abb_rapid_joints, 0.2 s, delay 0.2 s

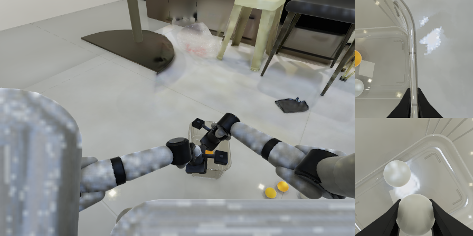R joints -21 15 -39 -73 -1 50 -29, 536 -72 68, 21 26 -94, 77 -64 -1, 33. L joints -20 30 -64 -107 -27 43 -49, 391 -38 118, 4 -35 -94, -98 15 -10, 7. Torso joints 18. Base. Camera 63 58 744, 69 0 -72, 0 -100 0
T_ROB_R: MoveAbsJ [-21.1,15.1,-39.4,-73.2,-0.9,50.3,-28.9], vmax, fine, tool0;
T_ROB_R: g_MoveTo 32.6;
T_ROB_L: MoveAbsJ [-20.4,30.1,-64.2,-107.4,-27.0,43.4,-49.4], vmax, fine, tool0;
T_ROB_L: g_MoveTo 7.4;
Set_torso [17.6];
Set_base [0.0,0.0,0.0];

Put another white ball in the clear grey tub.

T_ROB_R: MoveAbsJ [-20.7,10.6,-37.7,-65.3,-4.6,45.9,-29.4], vmax, fine, tool0;
T_ROB_R: g_MoveTo 54.3;
T_ROB_L: g_MoveTo 2.4;
